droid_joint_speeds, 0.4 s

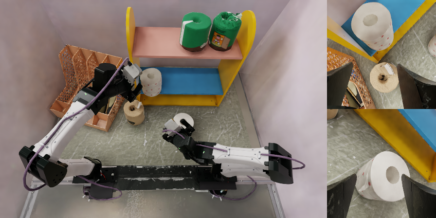R joints 72 56 25 2 49 -9, 203 -103 146, 90 31 -32, 44 -74 51, 76. L joints -29 72 75 -29 11 21, 331 102 311, 68 -58 -44, -71 -66 -24, 75. Camera -175 -5 946, 52 -3 -86, -1 -100 3

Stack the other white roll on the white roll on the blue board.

[0.00, 0.00, 0.00, 0.00, -0.01, 0.01, 0.15, 0.26, -0.44, -0.20, -0.30, 0.13, -0.08, 0.15]
